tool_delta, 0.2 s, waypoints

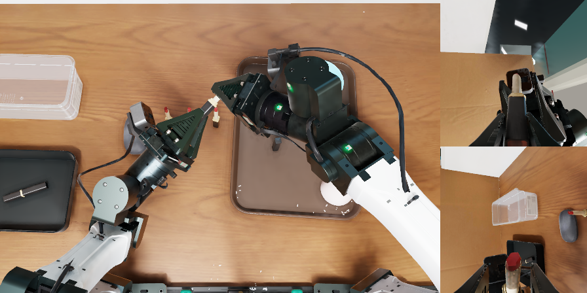R 6 595 306, -75 42 51, 45 89 -7, 30. L -35 616 272, 68 -29 67, -30 -95 -10, 14. Camera 908, 0 94 34, 100 0 0

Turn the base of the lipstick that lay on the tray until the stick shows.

R500500500500500500501 L500500500500500500486
